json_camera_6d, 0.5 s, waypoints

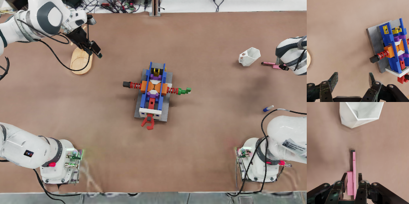R 755 -247 1095, 7 -4 100, 13 -99 -4, 24. L -287 -233 903, 34 43 84, 82 31 -49, 67. Camera 1039, 0 -34 -94
{"right": {"position": [0.755, -0.247, 1.095], "rotation": [-0.989, -0.137, 0.062, 0.134, -0.990, -0.045], "gripper": 0.024}, "left": {"position": [-0.287, -0.233, 0.903], "rotation": [0.468, -0.848, 0.248, 0.817, 0.308, -0.487], "gripper": 0.067}}

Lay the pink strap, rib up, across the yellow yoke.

{"right": {"position": [0.758, -0.246, 1.157], "rotation": [-0.989, -0.136, 0.060, 0.133, -0.990, -0.048], "gripper": 0.024}, "left": {"position": [-0.287, -0.233, 0.903], "rotation": [0.468, -0.848, 0.249, 0.817, 0.308, -0.487], "gripper": 0.067}}
